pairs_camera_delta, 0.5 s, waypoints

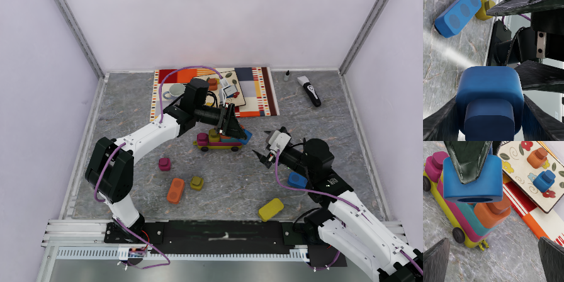R 156 3 834, -74 -48 46, 55 -84 2, 67. L 99 -22 841, 97 21 15, 12 13 -98, 41. Camera 951, -3 -49 -87

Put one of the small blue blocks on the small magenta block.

R: position x=+30 y=+16 z=+54 rotation rx=-31.0 ry=+7.7 rz=-5.3 grip=+1 | L: position x=-75 y=-44 z=+50 rotation rx=+24.1 ry=-16.4 rz=+8.0 grip=-18
